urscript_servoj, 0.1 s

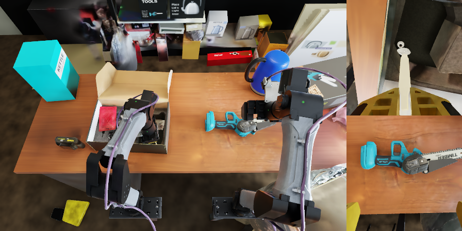R joints -13 78 97 -83 -6 -10, 276 -256 304, 45 1 -89, -2 -100 -2, 93. L joints -12 88 70 -70 4 -112, 261 143 129, 1 -8 -100, 98 18 -1, 6. Camera -83 35 923, 49 2 -87, 0 -100 -2
servoj([-0.2325, 1.3583, 1.6895, -1.4509, -0.1127, -0.1807]) # right
rq_move(0) # right
servoj([-0.2081, 1.5430, 1.2191, -1.2244, 0.0763, -1.9617]) # left
rq_move(239) # left

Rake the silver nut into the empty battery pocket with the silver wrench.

servoj([-0.2128, 1.5533, 1.2288, -1.2292, 0.0774, -1.9032]) # left
rq_move(255) # left
